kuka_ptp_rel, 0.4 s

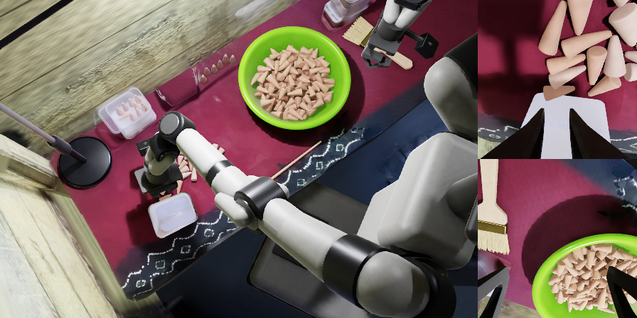R joints -44 119 -69 -132 -89 -48 -6, 166 -391 199, -1 -1 -100, 1 100 -1, 89. L joints -40 -16 -23 -30 -56 76 -61, 501 136 48, -13 27 -96, -63 -77 -13, 23. Camera 241 249 1168, 11 -24 -96, -90 -44 1

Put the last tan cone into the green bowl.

L: PTP_REL {A1 -0.52, A2 -1.26, A3 2.59, A4 2.02, A5 -0.12, A6 -1.03, A7 2.03}
L: GRIP(23.0)
